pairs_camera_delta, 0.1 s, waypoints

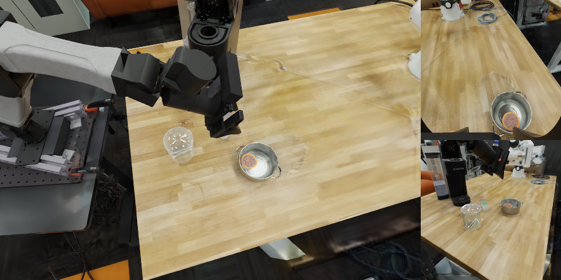R 61 -49 524, 86 14 50, 7 92 -38, 62. Camera 664, -1 -45 -89

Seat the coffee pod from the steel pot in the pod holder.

position x=+16 y=+33 z=+27 rotation rx=-0.9 ry=+0.4 rz=+0.0
